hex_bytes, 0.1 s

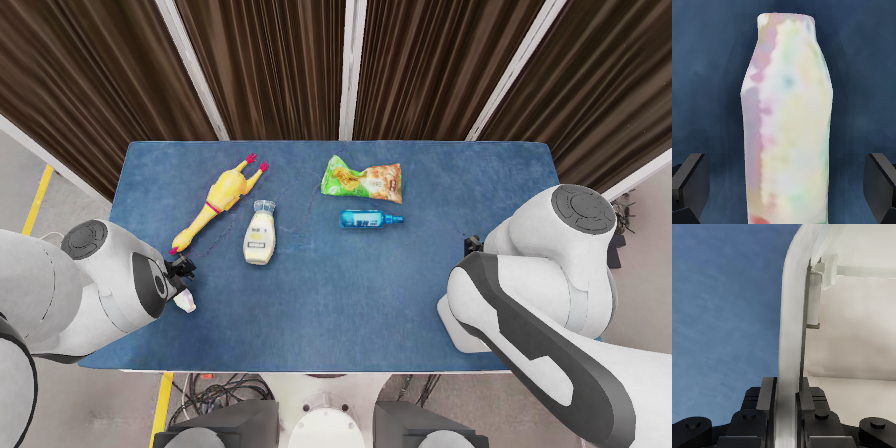R 277 691 170, -1 100 0, 41 1 -91, 8. L -368 831 180, 0 100 0, -76 0 -65, 70. Camera 854, 1 93 38, 100 -1 0

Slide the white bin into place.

8008008007F180280A6EB800800800800800800A59
